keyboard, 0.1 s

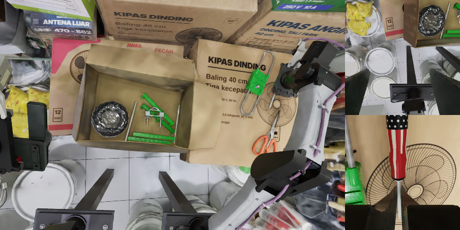R 493 661 149, 34 92 19, 89 -25 -38, 5. L -195 387 -2, 3 88 47, 99 3 -11, 87. Camera 701, 17 98 8, 99 -17 0

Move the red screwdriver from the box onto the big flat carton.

R> x5
